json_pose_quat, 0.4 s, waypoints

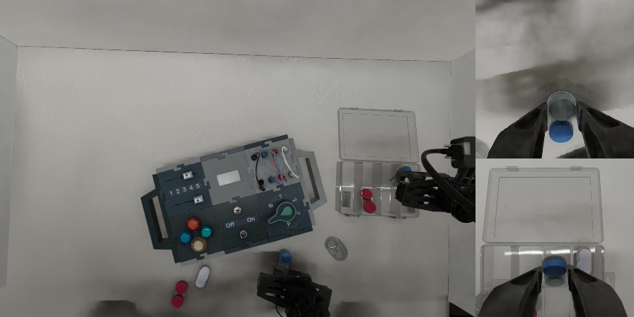R 401 -369 100, 32 0 -95, -3 -100 -1, 26. L 168 -115 36, 0 2 -100, 24 97 2, 26. Camera 420 9 631, 3 -2 -100, 1 -100 2
{"right": {"position": [0.401, -0.369, 0.100], "rotation": [0.002, -0.987, 0.018, -0.163], "gripper": 0.026}, "left": {"position": [0.168, -0.115, 0.036], "rotation": [0.001, -0.121, -0.993, -0.011], "gripper": 0.026}}

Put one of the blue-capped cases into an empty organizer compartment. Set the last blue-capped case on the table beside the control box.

{"right": {"position": [0.407, -0.373, 0.106], "rotation": [0.001, -0.985, 0.020, -0.172], "gripper": 0.014}, "left": {"position": [0.167, -0.123, 0.042], "rotation": [-0.003, -0.126, -0.992, -0.003], "gripper": 0.013}}
